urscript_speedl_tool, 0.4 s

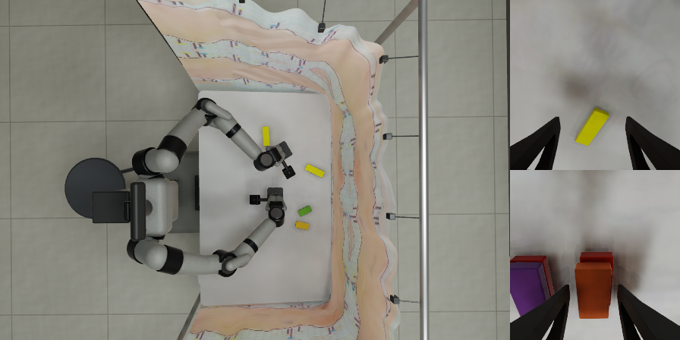R 70 1964 -116, 1 100 0, -1 0 100, 43. L 77 1885 76, 0 100 0, -86 0 -50, 59. Camera 1991, -1 100 1, 100 1 0

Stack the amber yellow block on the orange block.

speedl(in_tool([-0.004, -0.004, -0.050, -0.01, -0.02, 0.00]), a=5) # right
rq_move(129) # right
speedl(in_tool([0.000, 0.000, 0.000, 0.00, 0.00, 0.00]), a=5) # left
rq_move(87) # left
